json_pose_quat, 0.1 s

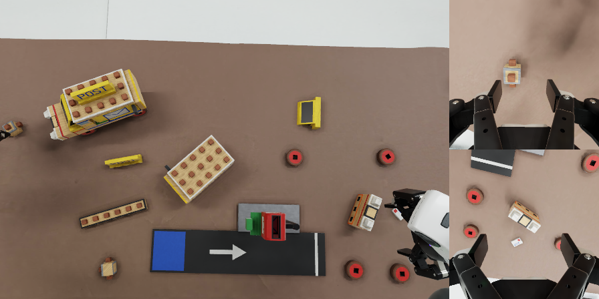R 385 -343 291, 1 0 -100, 98 19 1, 87. L 632 604 96, 0 -2 -100, -80 -60 1, 61. Camera 450 10 878, 15 -2 -99, 0 -100 2
{"right": {"position": [0.385, -0.343, 0.291], "rotation": [0.002, 0.634, 0.773, 0.002], "gripper": 0.087}, "left": {"position": [0.632, 0.604, 0.096], "rotation": [0.009, 0.893, -0.449, 0.002], "gripper": 0.061}}

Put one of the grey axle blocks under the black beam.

{"right": {"rotation": [0.001, 0.634, 0.773, 0.003], "gripper": 0.088}, "left": {"position": [0.642, 0.620, 0.082], "rotation": [0.001, 0.885, -0.465, -0.001], "gripper": 0.062}}
